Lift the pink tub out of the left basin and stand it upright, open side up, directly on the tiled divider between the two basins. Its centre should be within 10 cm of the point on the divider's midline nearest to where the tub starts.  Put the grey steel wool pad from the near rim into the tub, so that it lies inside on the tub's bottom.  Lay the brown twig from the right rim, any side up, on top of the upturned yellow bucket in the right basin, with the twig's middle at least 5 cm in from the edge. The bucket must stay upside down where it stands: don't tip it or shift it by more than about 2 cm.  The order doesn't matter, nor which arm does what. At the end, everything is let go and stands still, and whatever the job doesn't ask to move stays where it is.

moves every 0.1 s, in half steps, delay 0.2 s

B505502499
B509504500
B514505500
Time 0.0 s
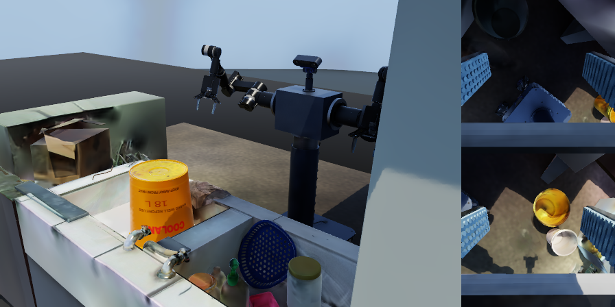C520 R460652834478595477403480511085 L638654663479596482402480507084 E500534

B517506501
B518506501
B518507501
B518507501
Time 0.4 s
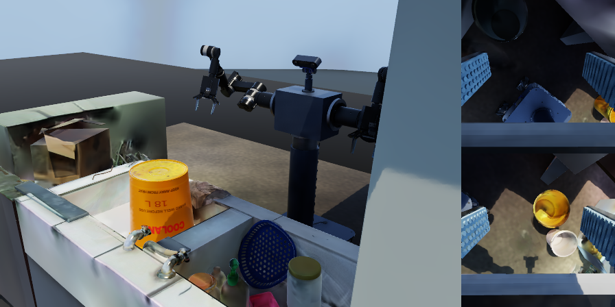C520 R458652831478595477403480511085 L636654660479596482402480507084 E500534

B518507501
B518507501
B518507501
B518507501
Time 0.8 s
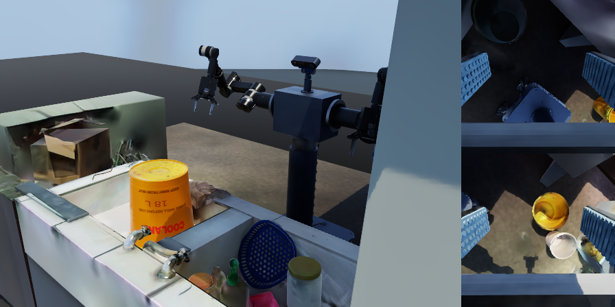C520 R456652826478595477403480511085 L634654655479596482402480507084 E500534

B518507501
B518507501
B517506501
B517506501
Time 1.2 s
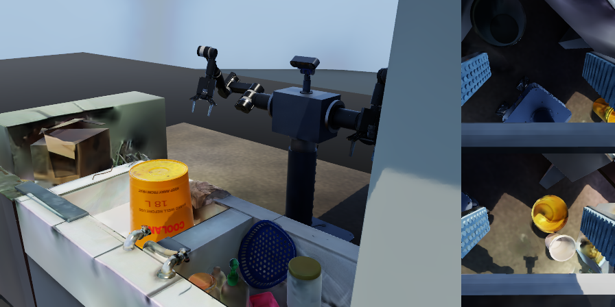C520 R454652822478595477403480511085 L633654651479596482402480507084 E500534

B517506501
B518507501
B518507501
B518507501
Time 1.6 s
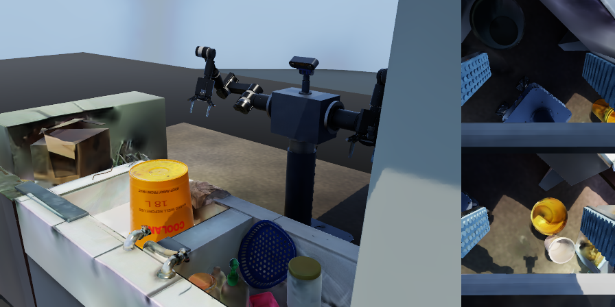C520 R453652818478595477403480511085 L631654647479596482402480507084 E500534

B518507502
B518507501
B518507501
B518507501
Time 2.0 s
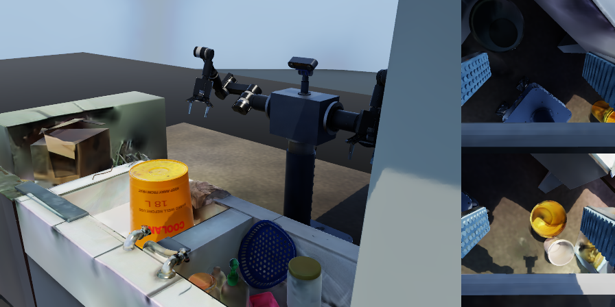C520 R450652812478595477403480511085 L629654642479596482402480507084 E500534

B518507501
B518507501
B518506501
B518506501
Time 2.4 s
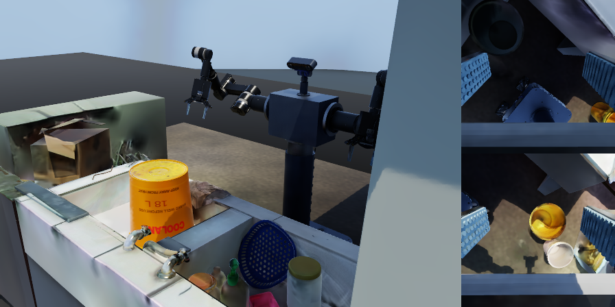C520 R448652807478595477403480510085 L628654637479596482402480507084 E500534

B517506502
B517507502
B517507501
B518507501
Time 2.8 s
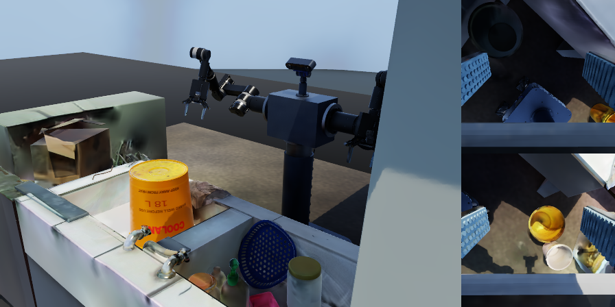C520 R446652803478595477403480510085 L626654633479596482402480506084 E500534

B518507501
B518507501
B518507501
B518507501
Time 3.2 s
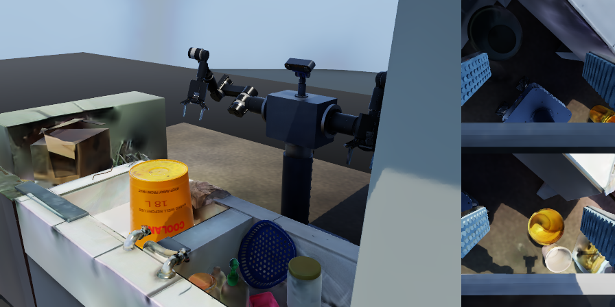C520 R445652798478595477403480510085 L625654629479596482402480506084 E500534

B518507501
B518507501
B518506501
B518506502
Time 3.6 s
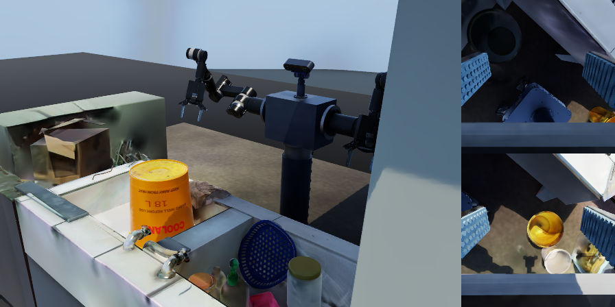C520 R442652793478595477403480510085 L623654624479596482402480506084 E500534

B518506502
B518507501
B517507501
B517507501
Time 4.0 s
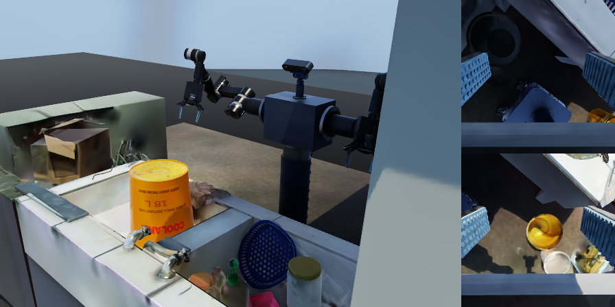C520 R440652788478595477403480510085 L621654620479596482402480506084 E500534

B517507501
B518507501
B518507501
B518507502
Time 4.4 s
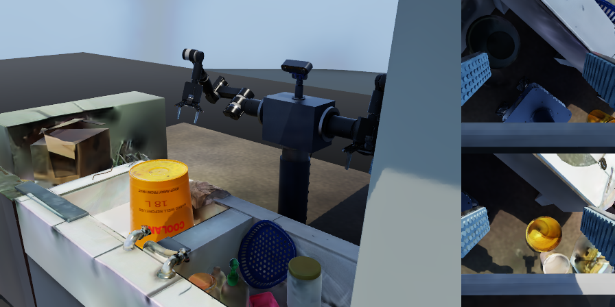C520 R438652783478595477403480509085 L620654615479596482402480506084 E500534

B518507502
B518507501
B518506501
B518506501
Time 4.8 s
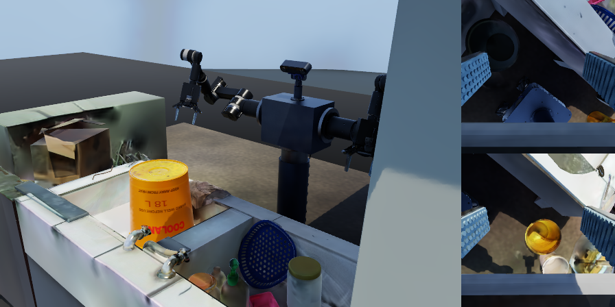C520 R437652778478595477402480509085 L618654611480596482402480505084 E500534

B518506501
B518507501
B518507501
B518507502
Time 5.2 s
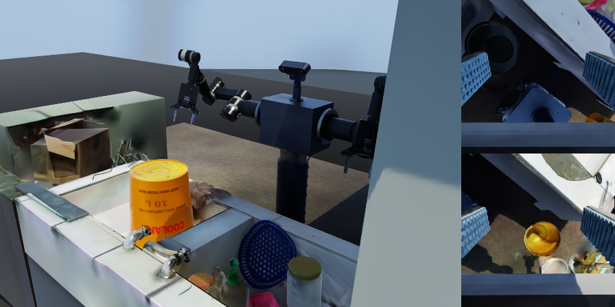C520 R434652774478595477402480509085 L616654606480596482402480505084 E500534

B518507502
B517507501
B517507501
B517507501
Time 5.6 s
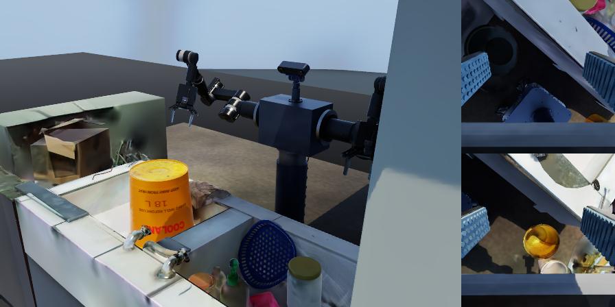C520 R432652769478595477402480509085 L615654602480596481402480505084 E500534

B518507501
B518506501
B518506501
B518506501
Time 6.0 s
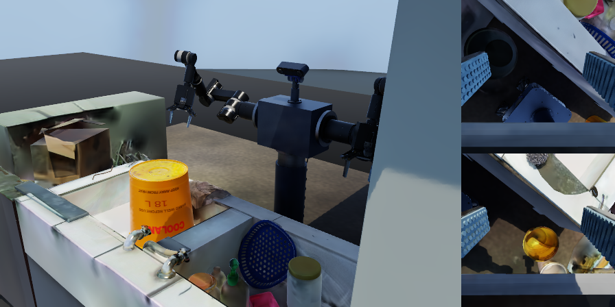C520 R431652764478595477402480509085 L613654597480596481402480505084 E500534

B518507501
B518507502
B518507502
B518507501
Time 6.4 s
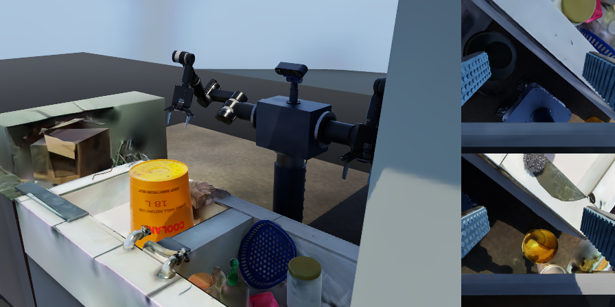C520 R429652759478595477402480508085 L611654593480596481402480505084 E500534

B518507501
B518507501
B518507501
B518507501
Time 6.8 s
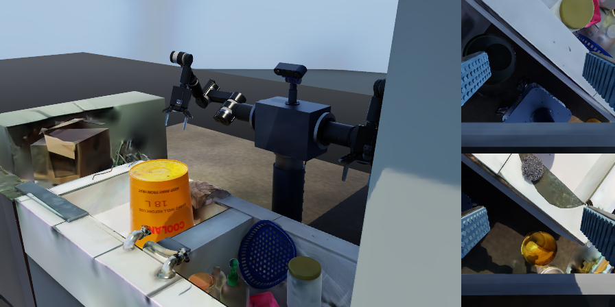C520 R427652755478595477402480508085 L610654589480596481402480504084 E500534

B517507501
B517506501
B517506502
B518506502
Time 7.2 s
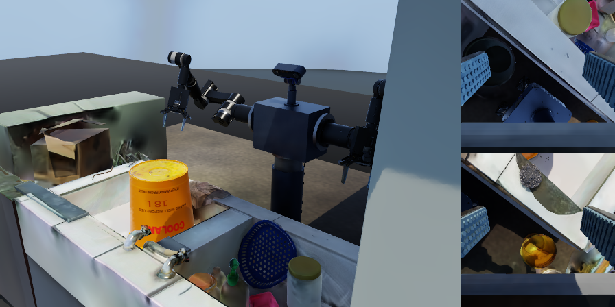C520 R425652749478595477402480508085 L608654584480596481402480504084 E500534

B518507501
B518507501
B518507501
B518507501
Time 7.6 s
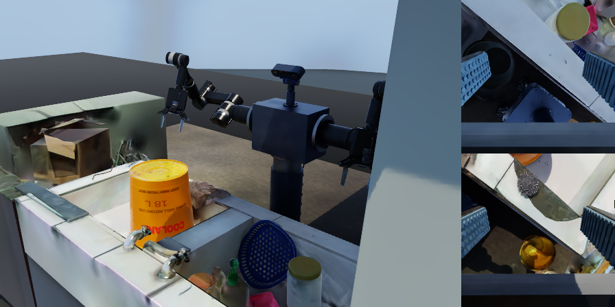C520 R423652745478595477402480508085 L607654580480596481402480504084 E500534

B518507501
B518507501
B518507502
B518507502
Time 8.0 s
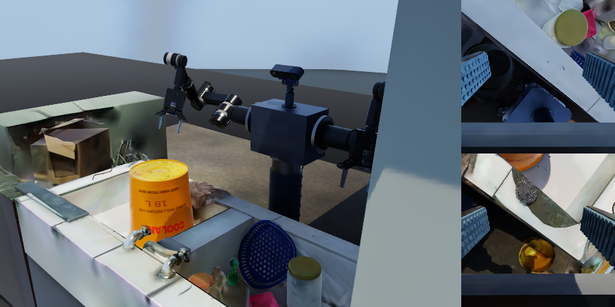C520 R421652740479595477402480508085 L605654575480596481402480504084 E500534

B518506501
B518506501
B518506501
B518507501
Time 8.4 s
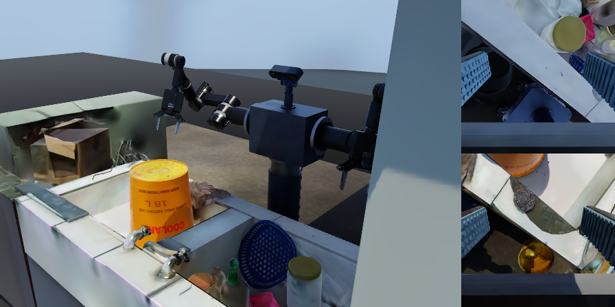C520 R419652735479595476402480507085 L604654570480596481402480503084 E500534

B517507502
B517507501
B517507501
B518507501
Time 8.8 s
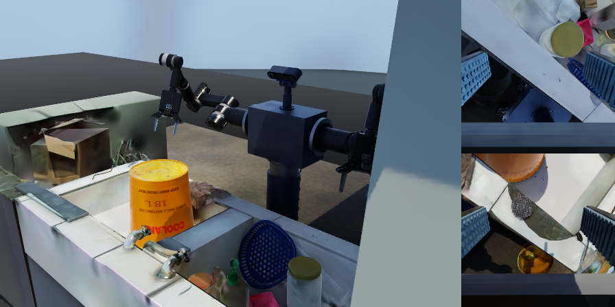C520 R417652730479595476402480507085 L602654566480596481402480503084 E500534

B518507501
B514505501
B509503501
hold
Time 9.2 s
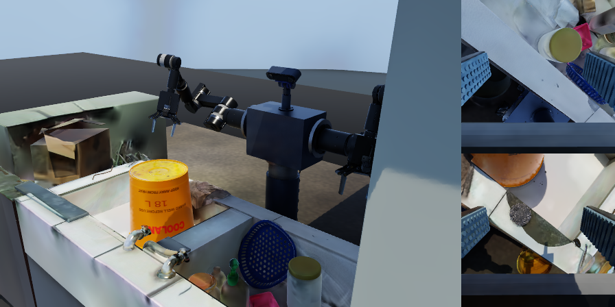C520 R416652725479595476402480507085 L601654562480596481402480503084 E500534

hold
hold
hold
R496500498
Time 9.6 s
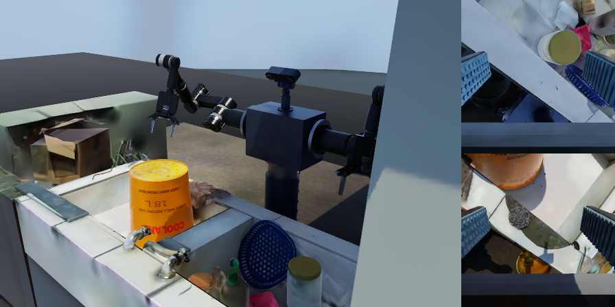C520 R415652724479595476402480507085 L600654560480596481402480503084 E500534

R481500493499504496500
R461502487498506491500
R440506481499510490500
R422514479498514489500
R406524477499516487500
R392538482501518486500
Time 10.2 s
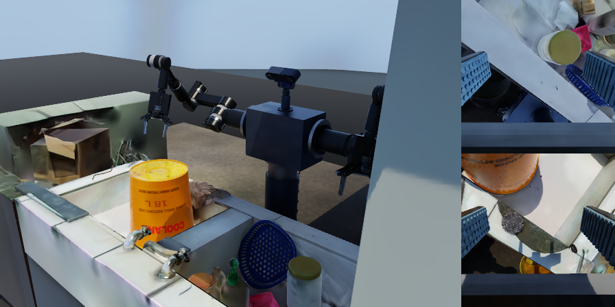C520 R405652721483596476402486513085 L600654560480596481402480503084 E500534

R383552487504520486500
R378566496505524488500
R376582506506524489500
R380594519509524489500
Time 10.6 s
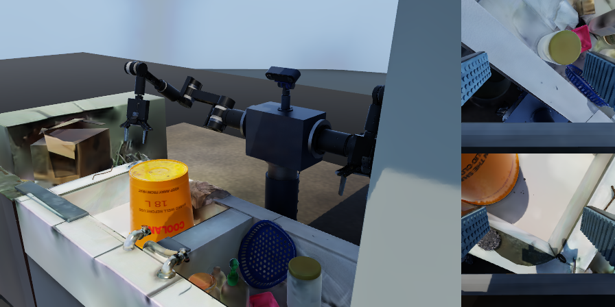C520 R382661717489597478404495527085 L600654560480596481402480503084 E500534

R391600531512524492500
R404602540513522494500
R417598548514520495500
R431590549514518495500
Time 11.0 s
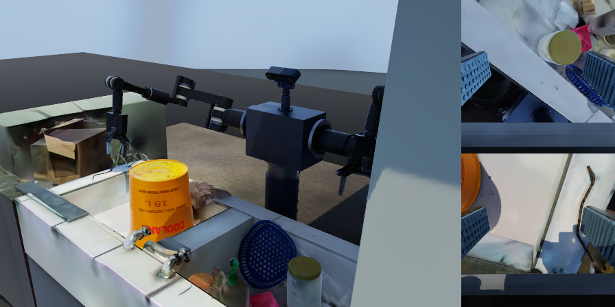C520 R357680722492599486410499543085 L600654560480596481402480503084 E500534

R448576544513514496500
R466556536510510499500
R482532522506506500500
R494514508
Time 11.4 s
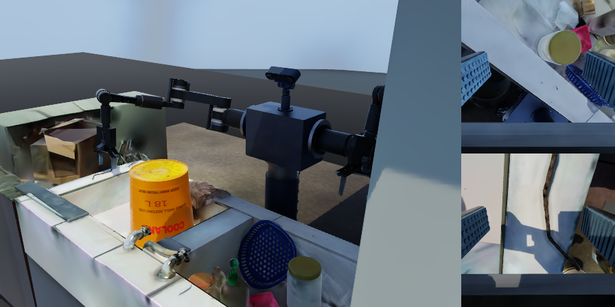C520 R344697732494600497416496554085 L600654560480596481402480503084 E500534

R499504501
hold
hold
hold
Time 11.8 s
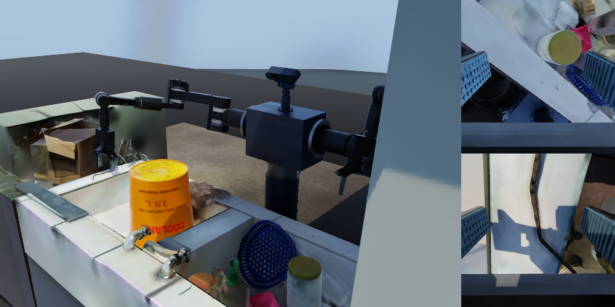C520 R342700734494600498417495555085 L601654560480596481402480503084 E500534

R501502501501496499460
R503502503500492497460
R504504502500492497460
R503504503501492499473
R503504503501492499493
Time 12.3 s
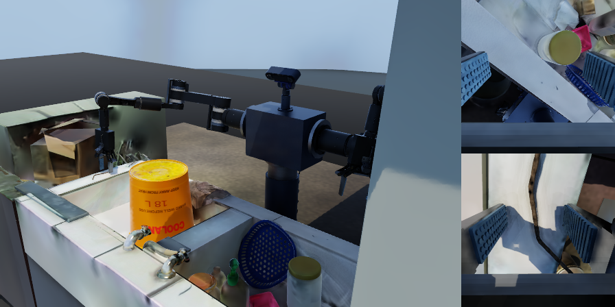C520 R342700734494600499415496552046 L601654560480596481402480503084 E500534

R503504503500490497500
R503504503500490497500
R503502503501492499500
R504502502501492499500
